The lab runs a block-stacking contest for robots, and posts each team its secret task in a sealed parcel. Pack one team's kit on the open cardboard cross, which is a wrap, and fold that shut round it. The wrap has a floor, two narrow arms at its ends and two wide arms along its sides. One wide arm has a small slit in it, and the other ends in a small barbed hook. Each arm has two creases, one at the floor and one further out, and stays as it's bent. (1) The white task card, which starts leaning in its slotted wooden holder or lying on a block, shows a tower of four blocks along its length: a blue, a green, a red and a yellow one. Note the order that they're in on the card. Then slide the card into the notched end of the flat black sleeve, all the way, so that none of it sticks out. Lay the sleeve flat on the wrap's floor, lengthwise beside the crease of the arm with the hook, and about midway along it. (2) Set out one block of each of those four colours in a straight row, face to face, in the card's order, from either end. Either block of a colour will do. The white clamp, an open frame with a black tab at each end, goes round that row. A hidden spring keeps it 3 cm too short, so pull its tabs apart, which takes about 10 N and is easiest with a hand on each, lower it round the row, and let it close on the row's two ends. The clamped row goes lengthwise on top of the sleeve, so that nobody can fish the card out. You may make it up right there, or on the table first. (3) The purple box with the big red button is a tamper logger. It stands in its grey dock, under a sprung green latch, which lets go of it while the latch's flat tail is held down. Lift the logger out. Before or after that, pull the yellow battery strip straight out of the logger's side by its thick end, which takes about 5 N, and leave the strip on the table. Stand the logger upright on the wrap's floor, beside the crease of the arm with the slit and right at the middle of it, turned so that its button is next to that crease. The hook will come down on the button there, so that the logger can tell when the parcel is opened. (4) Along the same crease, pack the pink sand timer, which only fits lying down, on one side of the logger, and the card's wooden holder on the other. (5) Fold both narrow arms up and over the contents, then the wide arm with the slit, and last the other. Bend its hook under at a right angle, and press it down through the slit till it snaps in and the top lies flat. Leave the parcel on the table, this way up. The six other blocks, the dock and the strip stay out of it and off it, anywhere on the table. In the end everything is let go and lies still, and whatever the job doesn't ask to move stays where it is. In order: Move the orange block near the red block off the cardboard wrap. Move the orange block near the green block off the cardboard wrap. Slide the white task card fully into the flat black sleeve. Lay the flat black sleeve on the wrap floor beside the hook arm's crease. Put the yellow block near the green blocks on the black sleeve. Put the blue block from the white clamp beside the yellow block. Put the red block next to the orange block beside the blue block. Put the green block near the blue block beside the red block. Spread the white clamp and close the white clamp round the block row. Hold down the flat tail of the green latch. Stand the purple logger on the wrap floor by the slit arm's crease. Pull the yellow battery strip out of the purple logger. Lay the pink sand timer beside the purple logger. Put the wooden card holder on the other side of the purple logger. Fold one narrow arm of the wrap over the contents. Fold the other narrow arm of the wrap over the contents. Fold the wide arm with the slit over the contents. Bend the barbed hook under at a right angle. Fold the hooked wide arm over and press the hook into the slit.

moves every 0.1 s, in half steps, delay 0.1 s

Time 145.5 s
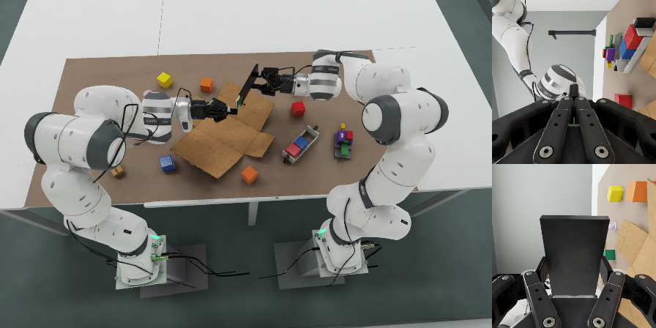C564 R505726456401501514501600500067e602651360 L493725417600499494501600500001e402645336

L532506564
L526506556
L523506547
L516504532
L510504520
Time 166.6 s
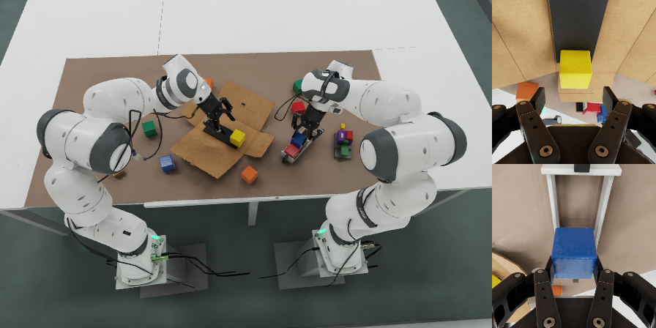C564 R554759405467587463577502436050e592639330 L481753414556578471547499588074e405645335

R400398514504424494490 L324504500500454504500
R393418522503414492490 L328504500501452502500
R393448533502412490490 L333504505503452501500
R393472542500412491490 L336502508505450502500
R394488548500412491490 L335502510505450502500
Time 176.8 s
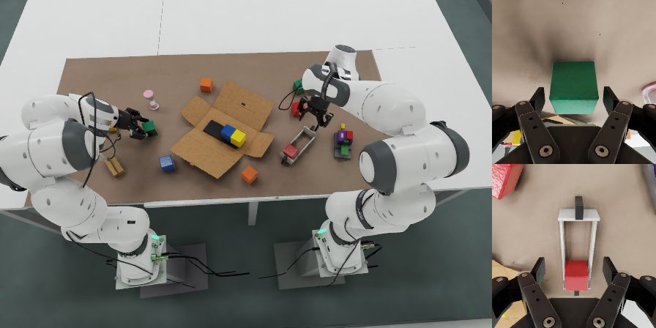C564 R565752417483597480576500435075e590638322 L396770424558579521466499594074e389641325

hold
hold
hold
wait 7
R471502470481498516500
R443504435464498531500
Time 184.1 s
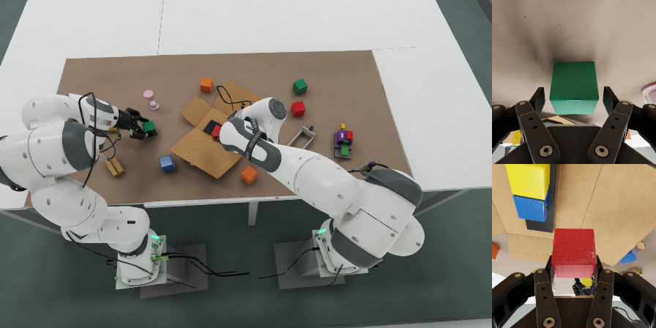C564 R474740402447581526461504408050e567647294 L396770424558579521466500594074e389641325

R456522609496516511490
R462506586500510509490
R468516585504510504490
R473530585507512501490
R477526565507508496490
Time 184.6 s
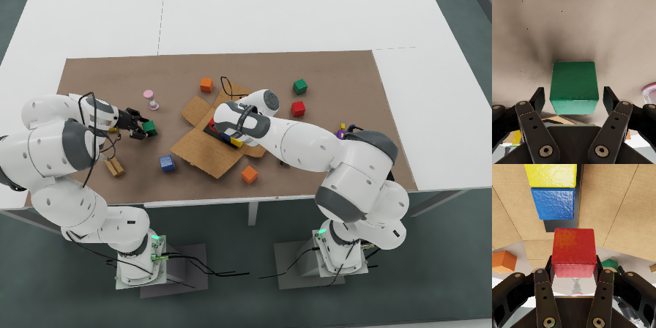C564 R470747419445579528450496414050e560646315 L396770424558579521466500594074e389641325

R479522548508504494490
R480512532510500493490
R478500520507498496490
R479494517506498499490
R481490516
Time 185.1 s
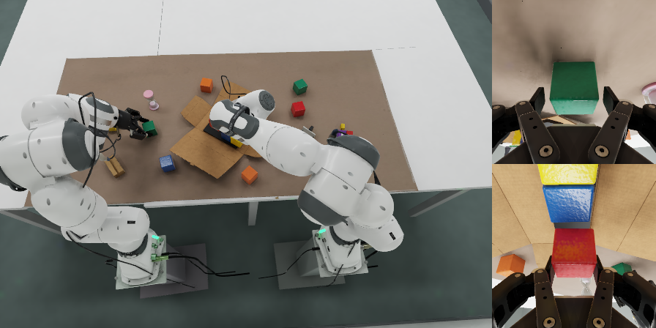C564 R469752424448579531447499415050e552651315 L396770424558579521466500594074e389641325

R487492515
R492496511
R496500506
hold
hold
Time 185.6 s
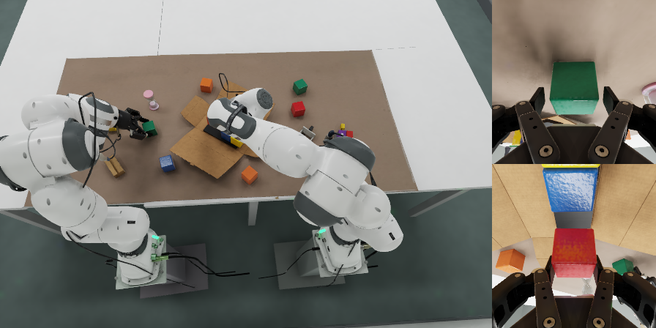C564 R467750426448579533447499415050e550652314 L396770424558579521466500594074e389641325

hold
hold
hold
hold
R502520499
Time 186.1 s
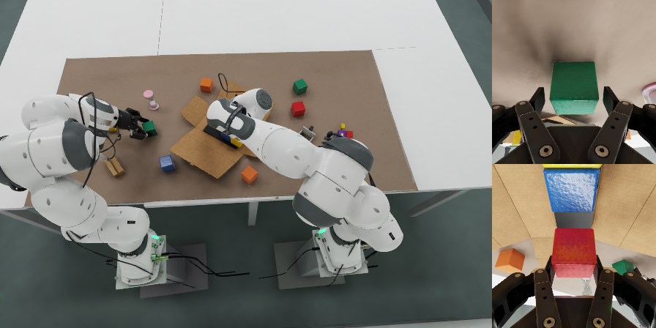C564 R467751426448579533447500415050e550653314 L396770424558579521466500594074e389641325

R502544499
R506566499
R509580500
R513572500
R514558497
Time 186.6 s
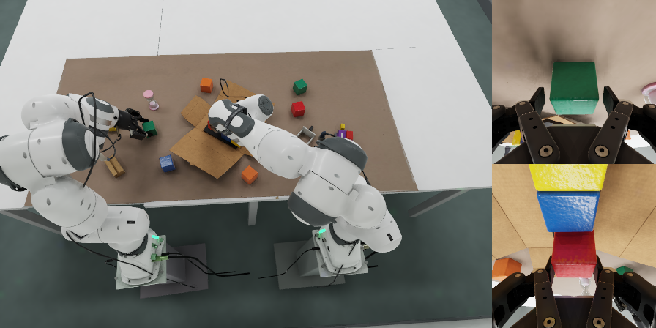C564 R468759425446578532448499415050e547655315 L396770424558579521466500594074e389641325

R510534497
R505516497
R501504497
hold
R501498497
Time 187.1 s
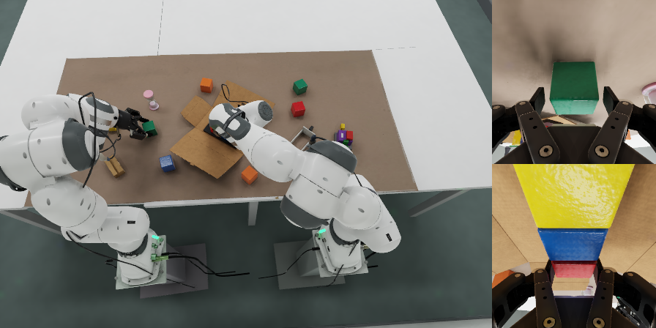C564 R469765425448579533447500415050e543658315 L396770424558579521466500594074e389641325

R501498497
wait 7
R501498497500500500517 L500500500500500500460
R501498497500500500517 L500500500500500500460
R501498497500500500517 L500500500500500500460
R501498497500500500513 L500500500500500500460
L500500500500500500460
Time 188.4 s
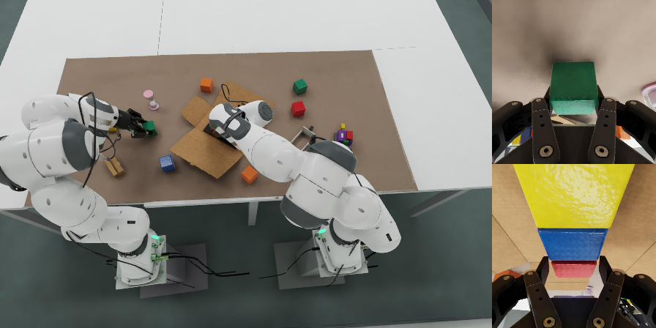C564 R469765425448579533447500415066e543658315 L396770424558579521466500594050e389641325

L500500500500500500460
L500500500500500500460
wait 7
R511480495
R516460492
R529428486 L500468500
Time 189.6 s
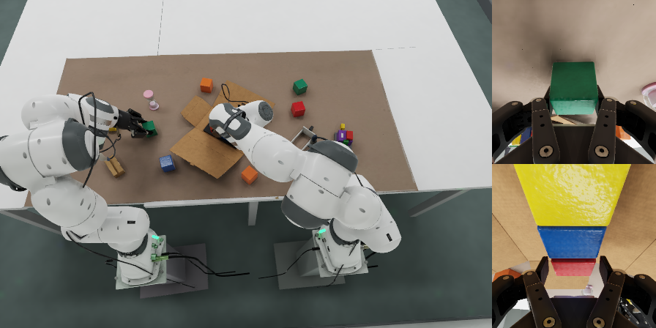C564 R469764425448578534447501415067e545657315 L396770424558579521466500594050e389641325

R538408481496496500500 L500438500
R556420510494486501500 L516414501500506500490
R571442539490474503500 L534396501501512497490
R590472578490464503500 L584410503502530495490
R601488608493454499500 L625434505503546496490
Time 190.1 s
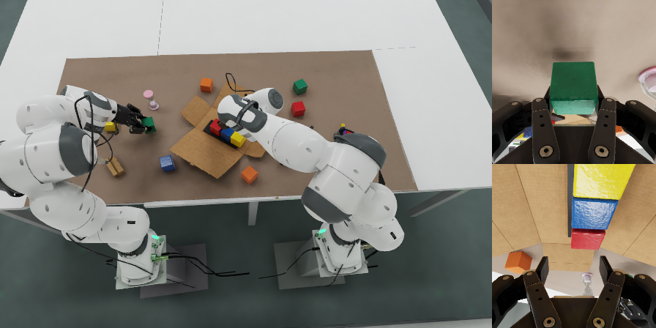C564 R478750428446579531453502412067e556649317 L397762425557580518470500595050e389640322

R611494619496448497500 L659460510501560497490
R611492621498446496500 L675476516499568498490
R617496605501444493500 L676486522499572498490
R626508592502442490500 L673494528499574498490
R638520576502440486500 L668498533499576498490
